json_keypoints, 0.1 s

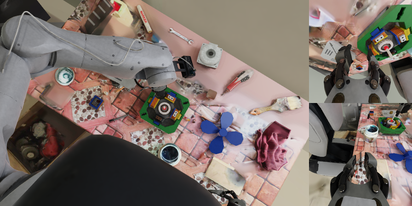R 170 -216 82, -9 93 -35, 100 9 0, 24. L 382 116 73, 0 0 -100, -67 -74 0, 43. Camera 198 8 1078, 13 8 -99, 54 -84 0
{"right": {"points": [180.2, -328.2, 123.2, 148.3, -218.1, 81.6, 191.6, -214.1, 81.8]}, "left": {"points": [382.1, 116.5, 192.5, 361.1, 93.2, 72.6, 403.0, 139.6, 72.5]}}

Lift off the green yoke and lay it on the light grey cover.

{"right": {"points": [180.3, -328.1, 123.2, 148.0, -218.0, 81.7, 192.2, -214.0, 81.8]}, "left": {"points": [381.8, 110.5, 191.6, 360.5, 86.8, 71.6, 402.9, 134.0, 71.5]}}
